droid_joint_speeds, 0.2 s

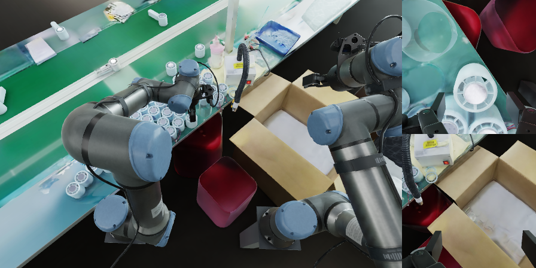R joints -73 -55 -111 -76 83 15, 380 -362 428, 49 2 -87, 0 -100 -2, 87. L joints -102 -104 -112 -54 90 67, 480 69 84, 0 0 -100, -98 -18 0, 70. Camera -130 2 1019, 48 2 -88, 4 -100 0

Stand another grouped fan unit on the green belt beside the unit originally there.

[0.00, 0.00, 0.00, 0.00, 0.00, 0.00, 0.00, 0.00, -0.06, -0.05, 0.11, 0.00, 0.00, 0.20]
